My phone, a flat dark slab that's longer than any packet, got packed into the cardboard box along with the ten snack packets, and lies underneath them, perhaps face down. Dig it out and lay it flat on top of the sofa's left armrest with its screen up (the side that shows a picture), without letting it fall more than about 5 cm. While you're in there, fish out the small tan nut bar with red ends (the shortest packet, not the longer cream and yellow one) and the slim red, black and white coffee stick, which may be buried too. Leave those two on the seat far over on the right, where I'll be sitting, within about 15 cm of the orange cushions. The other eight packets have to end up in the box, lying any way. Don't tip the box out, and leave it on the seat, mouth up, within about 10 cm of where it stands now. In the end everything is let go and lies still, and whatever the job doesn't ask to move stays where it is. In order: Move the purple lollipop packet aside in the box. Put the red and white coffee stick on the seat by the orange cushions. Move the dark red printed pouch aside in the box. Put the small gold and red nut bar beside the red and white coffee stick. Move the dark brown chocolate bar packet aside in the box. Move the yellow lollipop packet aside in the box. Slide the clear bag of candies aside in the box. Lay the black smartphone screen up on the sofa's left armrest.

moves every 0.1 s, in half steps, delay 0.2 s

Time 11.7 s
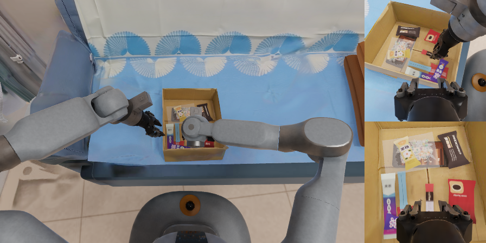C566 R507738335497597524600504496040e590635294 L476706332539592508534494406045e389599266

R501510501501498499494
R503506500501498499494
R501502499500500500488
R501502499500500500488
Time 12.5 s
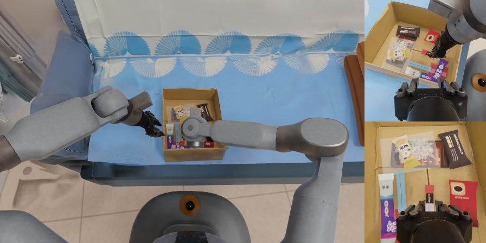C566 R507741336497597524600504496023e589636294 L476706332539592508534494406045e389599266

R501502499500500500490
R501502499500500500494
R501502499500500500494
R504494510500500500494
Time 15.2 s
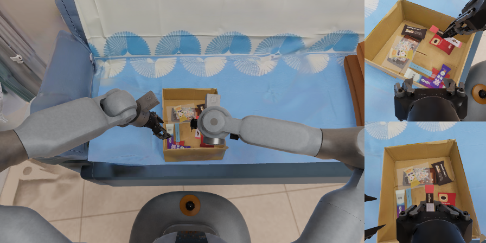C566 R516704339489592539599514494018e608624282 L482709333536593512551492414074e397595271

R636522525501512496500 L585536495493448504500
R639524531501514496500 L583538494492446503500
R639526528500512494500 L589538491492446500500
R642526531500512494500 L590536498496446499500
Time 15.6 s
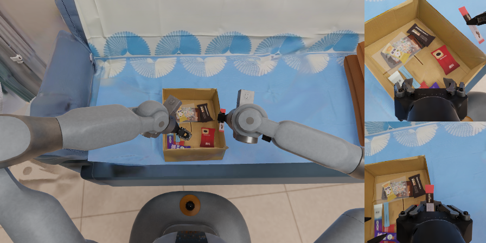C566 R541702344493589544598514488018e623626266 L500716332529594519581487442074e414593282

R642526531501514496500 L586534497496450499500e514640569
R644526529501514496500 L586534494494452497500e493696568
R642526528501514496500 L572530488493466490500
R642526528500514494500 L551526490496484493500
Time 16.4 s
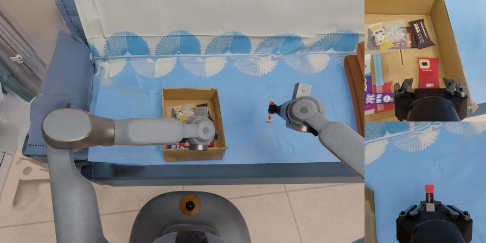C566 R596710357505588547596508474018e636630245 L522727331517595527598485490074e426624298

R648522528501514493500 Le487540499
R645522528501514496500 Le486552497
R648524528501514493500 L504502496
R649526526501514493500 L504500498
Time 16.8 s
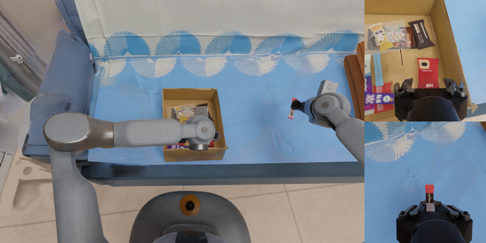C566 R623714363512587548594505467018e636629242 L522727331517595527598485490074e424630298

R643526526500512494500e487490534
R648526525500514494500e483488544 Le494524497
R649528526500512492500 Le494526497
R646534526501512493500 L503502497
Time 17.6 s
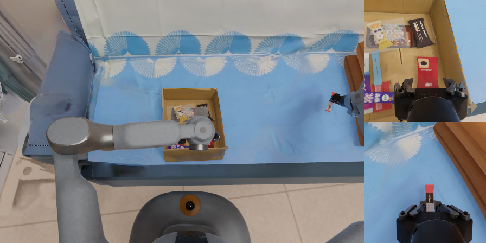C566 R674728376522585549589502455018e629633259 L523727331518595526598484490074e423637298

R540542496496502493500
R520532494
R508516497499500499520
R503508497500500500520
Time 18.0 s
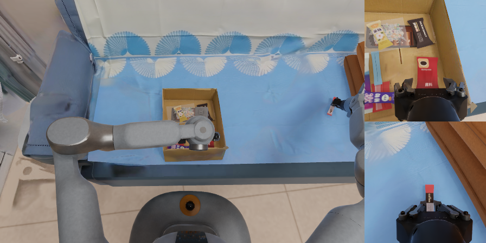C566 R683739377524585547588500453018e620642271 L523727331518595526598484490074e423637298

R504502498501500499516
hold
hold
hold
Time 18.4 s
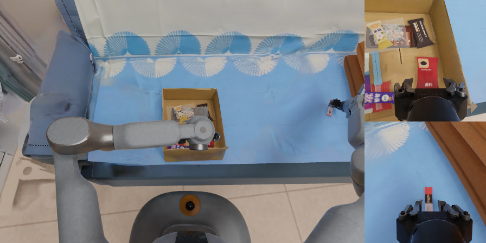C566 R684741377525585547588500453037e619643271 L523727331518595526598484490074e423637298

hold
R498486496
R496474490
R487444485
R475422479e538412451
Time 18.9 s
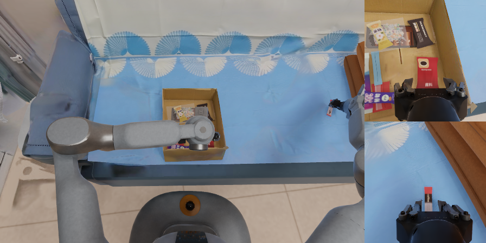C566 R684740376525585547588500453037e621641269 L523727331518595526598484490074e423637298

R459408485e534410447
R452410487
R456434494
R467456499
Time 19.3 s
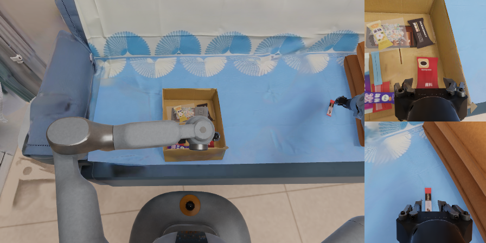C566 R680725372526585546588499452037e628627261 L523727331518595526598484490074e423637298

R484482496
R494494497e499488501
Re494492506
hold
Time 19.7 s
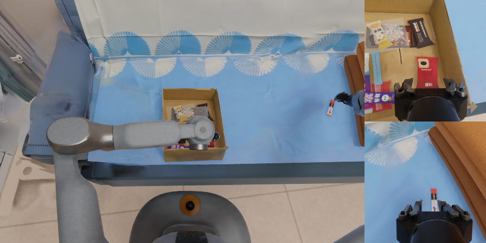C566 R675718371525585547588500453037e630622255 L523727331518595526598484490074e423637298

hold
hold
hold
hold
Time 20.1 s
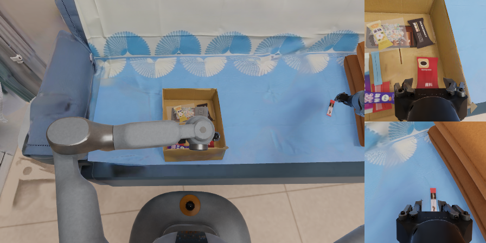C566 R675718371525585547588500453037e630621255 L523727331518595526598484490074e423638298

hold
R481498493499498501507 L503512506
R464496488500494503507 L504524510
R423490471500488506505 L507546513
R394484457500486506500 L510558515
R366480455502482510500e525478427 L506550511
R356476457502480510500e521484432 L503534508
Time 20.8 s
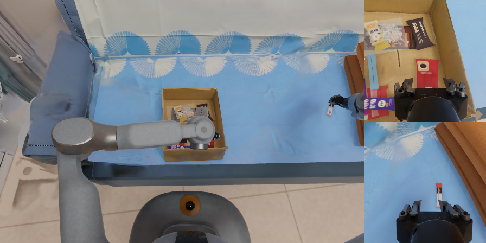C566 R665717366521585547591501458044e633619249 L524733334518595527598484490074e424640298

R362478451500480508500 L503520506
R359478451502480510500 L504516501
R359478451502480510500 L503510500500502500494
R359478451502480510500 L501504499500502500494
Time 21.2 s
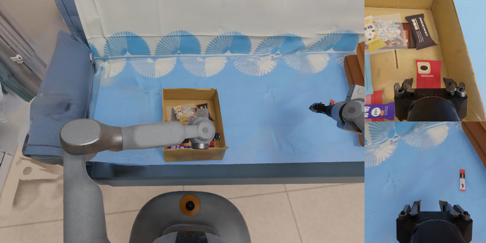C566 R639713357510586550595507469044e637618235 L525739335518595526598484491074e427643299

R360478452502482510500e508504463 L500502497500500500488e501488501
R362476451503482508500e505500472 L500502497500500500488e503486503
R363476449502480507500 L500500500500500500488
R362478448500480508500 L503500497500500500488
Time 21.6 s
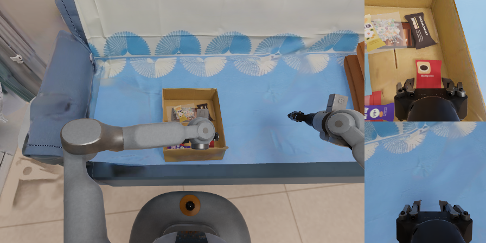C566 R611709347498586551597513481044e639620226 L525740335518595526598484490064e427643299

R367480451502482507500 L503500497500500500488
R373480453502482507500 L501500499500500500488
R406484465500486506500 L499490499500500500494
R439488477502490504500 L497480497500502500494
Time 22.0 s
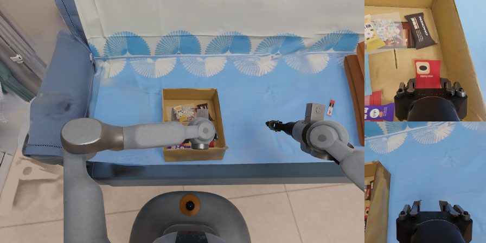C566 R585706337487585550598518493044e640620224 L525740335518595526598484490056e427642299

R473494491 L489462500500502500494
R491498497e496484504 L480450503501500499504
Re496480504 L482452505
L486464500
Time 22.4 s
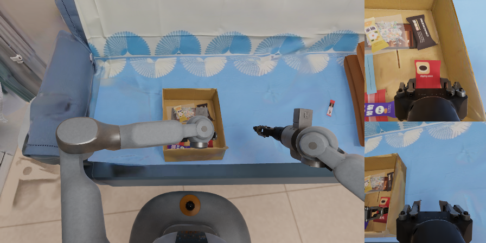C566 R574704333482585550598521499044e639619225 L523735335518595526598484490056e425640299

L496480499
L500492500
hold
hold
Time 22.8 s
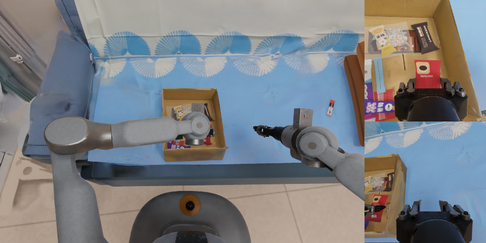C566 R574704333482585550598521499044e639617225 L520729336518595527598484490056e422636297

L490488502500502503500
L477480503500502506500
L441498515502500513500
Re496484504 L410522522503500520500
Re494480506 L434556514500500514500e483522492
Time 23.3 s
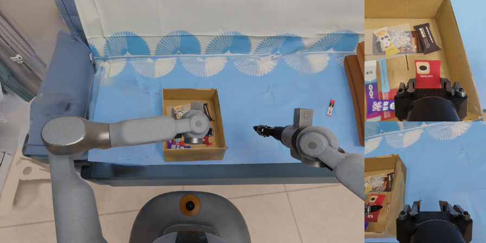C566 R574704333482585550598521499044e639616225 L517728337515595526599487489056e420635297

L479572502e500538500
L498562493
L497538497
L500514503501500499516
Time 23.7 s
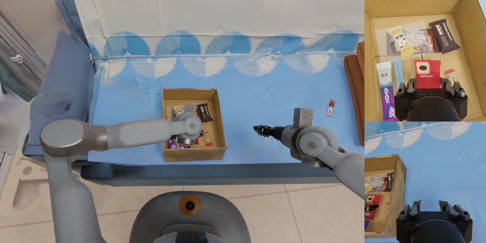C566 R574704333482585550598521499044e638614226 L507737339509596527599494489056e418638296

Re496484504 L500506500500500500516
R483500500500498497500e486462523 L500502500500498500513e506486503
R472500501497496494500 Le506486503
R432502499494490492500 L497484503
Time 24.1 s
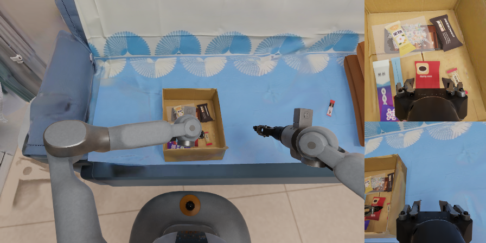C566 R574704333482585550598521499044e637611227 L507741338509596527599494489069e418639296

R404502502494486489500 L497472500
R380502501494482486500 L492434500504500496500
R374504501493482485500 L487406499504500493500
R368506502493482485500 L466394504508498486500
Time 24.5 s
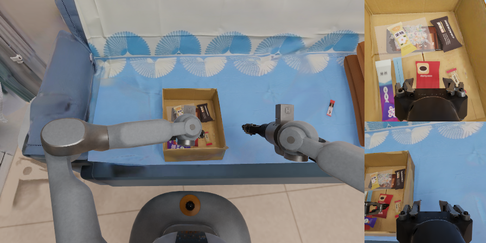C566 R560703335484587547599516504044e628598242 L507737338509596527599494490071e417636295

R370508506493482485500e404480615 L446396507511498480500e395480439
R388540501485484481500e397508620 L425414509509496479500e381498419
R401572497480486478500 L425428509509496476500
R438598493478492474500 L442454506508498483500
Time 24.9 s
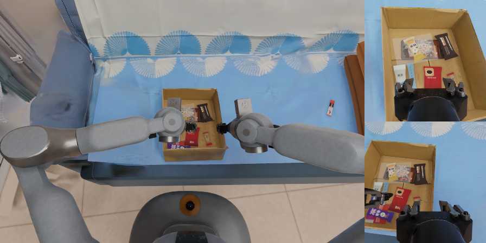C566 R536705335490591540599505514044e608590265 L498717339518593532598484491071e402630287

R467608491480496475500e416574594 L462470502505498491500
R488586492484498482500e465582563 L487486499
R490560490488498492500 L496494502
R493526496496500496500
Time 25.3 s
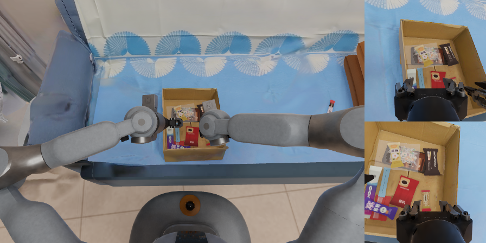C566 R525722334505596527598490519044e589596285 L487709341527589537596475492071e387630275

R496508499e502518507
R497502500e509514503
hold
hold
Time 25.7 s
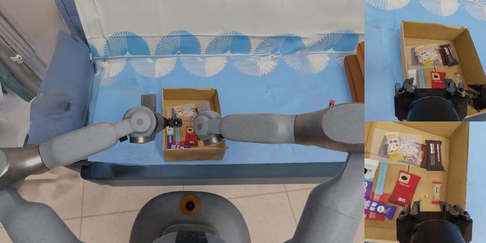C566 R524727333508597524597487519044e587603289 L487708341527589537596474492071e386630274

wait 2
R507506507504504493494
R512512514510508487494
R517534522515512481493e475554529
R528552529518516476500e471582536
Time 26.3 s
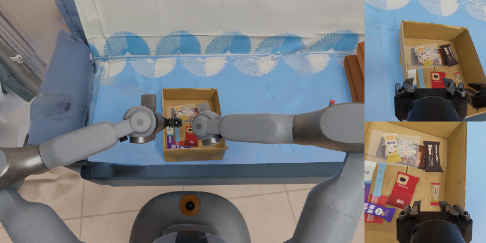C566 R525728335511596526597484517041e586605290 L487708341527589537596474492071e386630274

R513562515507510487500
R503554508
R509534511e520552502
R509524505e525552499
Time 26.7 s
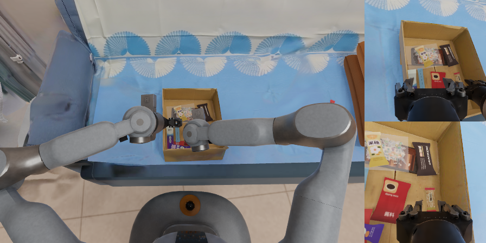C566 R529736340525591533596472508036e581616295 L487708341527589537596474492071e386630274

R500516497497502503494
R497506497499502501494
R500502497500500500488
R500502497500500500488
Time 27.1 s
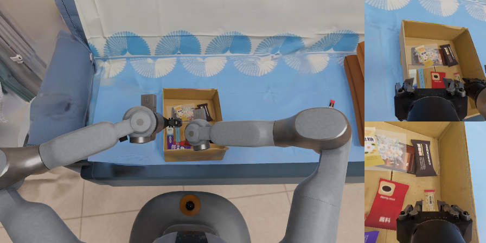C566 R530740341525591533596471507033e584623296 L487708341527589537596474492071e386630274

R500502497500500500488
R500502497500500500488
R500502497500500500494
R501502496500500500494
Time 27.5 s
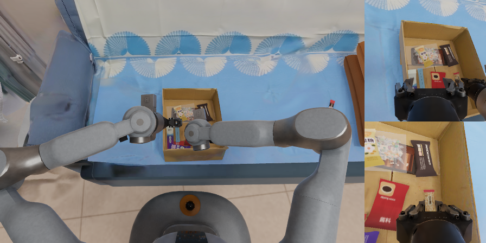C566 R530740342525591533596471507023e584623296 L487708341527589537596474492071e386630274

R497490494500500500494
R491480492497500500504
R480450492
R472426495e504480496
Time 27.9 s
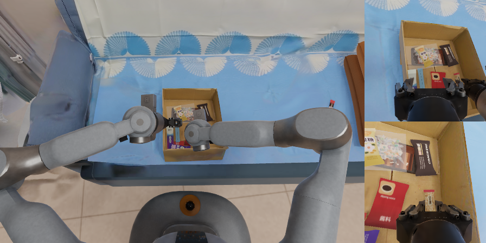C566 R530739341525591532596471507023e584622295 L487708341527589537596474492071e386630274

R470430496e504484496
R474448495
R487474496
R493488502
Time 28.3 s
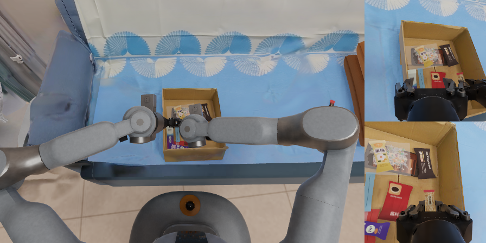C566 R526728339525591532596471507023e585619295 L487708341527589537596474492071e386630274

hold
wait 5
R500482497503500506500
R500466497505500513500
R503422500508502527500 L514506508499498501494
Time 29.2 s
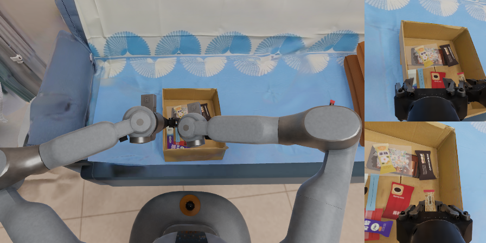C566 R525725339524592532596472507023e586617294 L487708341527589537596474492071e387630274

R504390498509502537500 L527512518496496502494
R542388502509506537500 L557530538492490506491
R576408501509508534500 L578542558490484510495
R613458503506514520500e621524391 L596550567490482513500e637532594
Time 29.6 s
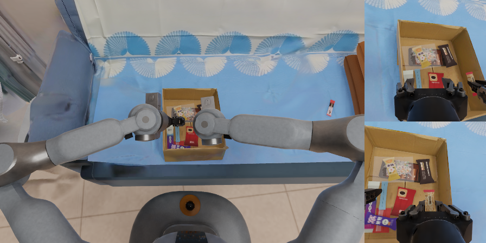C566 R526710338507593536599491505023e601613284 L491710343525590536597475494066e393630279

R627498506502516507500e590534409 L594554573490478513500e648542580
R633524503497516500500 L598554569489478509500
R634528504497516500500 L589550569490480510500
R636528505499516501500 L559536554495484509500
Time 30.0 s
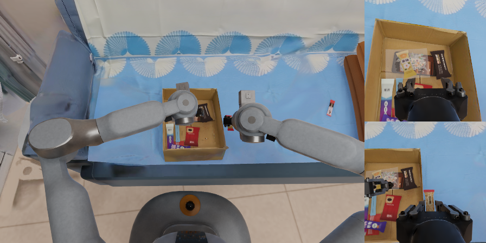C566 R548703339499592539600502497023e623615264 L511719355513594532598484507062e418635296

R639526505499516501500 L536526537496488507500e577534512
R639528505497516500500 L510514521497492503500e535530503
R639528505499518499500 L507508504
R639528505499518499500
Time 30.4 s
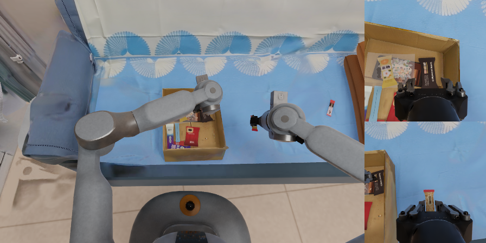C566 R575707341503593538599502488023e633621248 L522726364506596529598489516062e439640302

R639528502497516500500e517508447
R640528504497518500500e513504454
R643524507499518499500
R640524507499516499500
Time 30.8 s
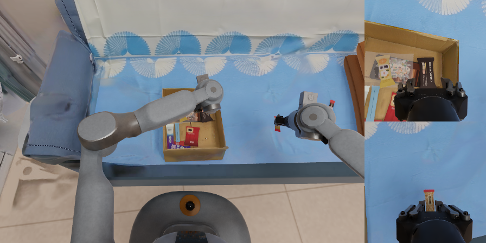C566 R601712342507593536598501478023e638624237 L523726364506596529598489517062e440642302

R642526505499518499500
R643528504499518499500
R646524504499516499500
R649520504497516497500
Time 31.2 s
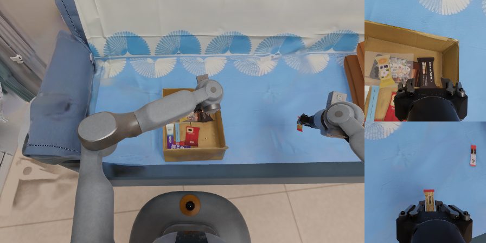C566 R627718343510593535595501468023e639624233 L523726364506596529598489517062e440642302

R653518502498518496500
R649530504498516496500
R642544505497514497500e477490564
R622574506496510496500e469506584
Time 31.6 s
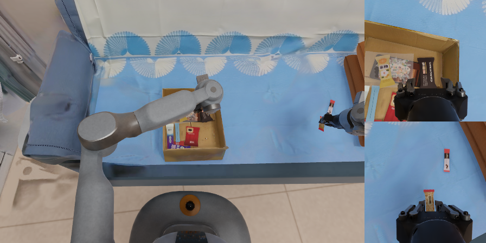C566 R654722345513593533591502459023e636617238 L523726364506596529598489517062e440642302

R608590509497506494500
R575586500496504496500
R554566496496502496500
R524540501
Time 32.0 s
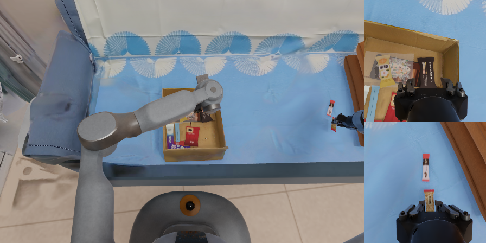C566 R674735349515593532589501454023e631619252 L523726364506596529598489517062e440642302

R513528498e485508527
R504514498500502500520e488498519
R508506494497500497520
R508500497500500497516
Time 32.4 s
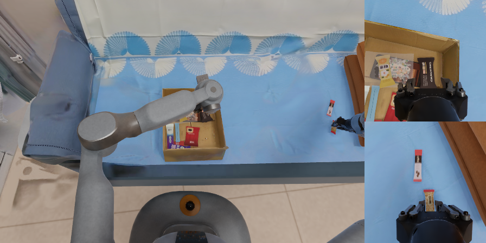C566 R678742349516594532589501454025e628623259 L523726364506596529598489517062e440642302

R504500498501500499505
hold
R504502496
R504500498
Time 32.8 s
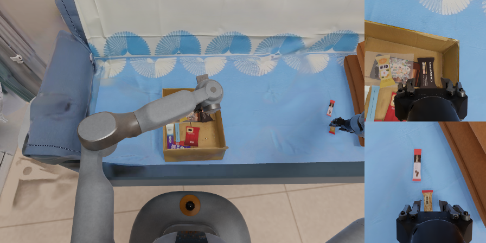C566 R678743349517593531589500454043e628623259 L523726364506596529598489517062e440642302

R503488494
R500476492
R491442489
R483416486e509438459
R467402494e505428455
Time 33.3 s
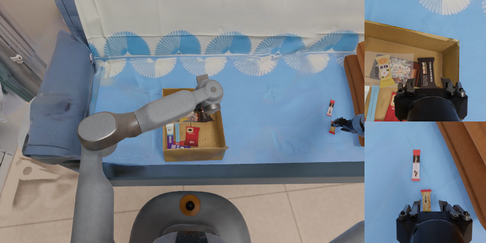C566 R679739347517594531588499453043e629620257 L523726364506596529598489517062e440642302

R457406492
R463432495
R473456499
R489482497e489474503
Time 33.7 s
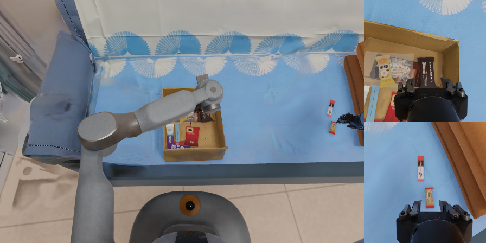C566 R673722345518593531588499453043e630609249 L523726364506596529598489517062e440642302

R496494499e489480512
R504498496
hold
hold
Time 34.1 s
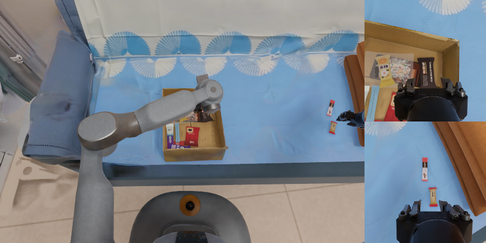C566 R671718345517593532589500454043e629604247 L523726364506596529598489517062e440642302

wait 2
L502514504
L502528507
L502552510
L502566513
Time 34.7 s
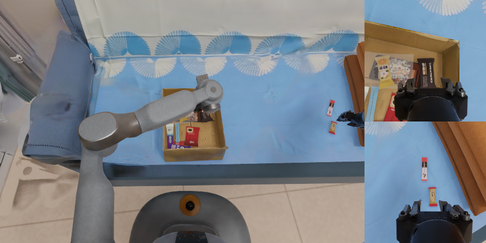C566 R671718345517593531589500454043e629604247 L523727365506596529598489518062e440643302

L499556510
L499538507
L502522507
L503518503
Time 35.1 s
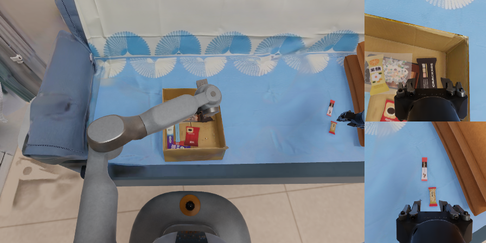C566 R671718345517593531589500454043e629604247 L523738368506596529598489518062e443647301

L501510501499502501494
L500504500499502501494
L500502500500500500488
L500502497500500500488
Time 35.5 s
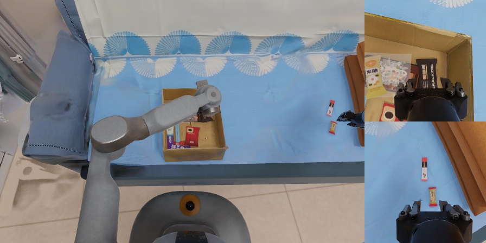C566 R671718345517593531589500454043e629604247 L523740368506596528598489517059e444649301

L500502497500500500488
L500502497500500500488
L500502497500500500488
L500502497500502500494
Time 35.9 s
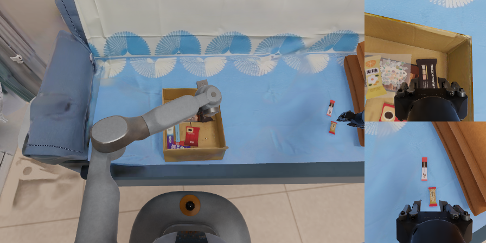C566 R671718345517593531589500454043e629604247 L523740368506596529598489518047e444649301

L500502497500502500494
L498492496500500500494
L497484494500500500504
L496468493
